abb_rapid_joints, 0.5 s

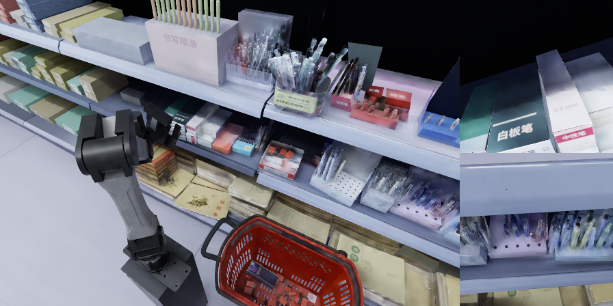R joints 0 72 72 -40 1 0, 341 -313 811, 76 -3 -65, -2 -100 2, 73. L joints 46 99 38 45 39 30, 367 553 675, 97 10 -21, 2 -94 -33, 74. Camera -102 -9 1287, 57 37 -73, 53 -85 -1
T_ROB_R: MoveAbsJ [-0.5,72.0,71.5,-39.9,1.0,-0.5], vmax, fine, tool0;
T_ROB_R: g_MoveTo 73.3;
T_ROB_L: MoveAbsJ [46.1,98.6,38.2,44.8,39.2,29.7], vmax, fine, tool0;
T_ROB_L: g_MoveTo 74.0;

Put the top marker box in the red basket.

T_ROB_L: MoveAbsJ [43.1,102.2,42.4,44.6,36.3,28.6], vmax, fine, tool0;
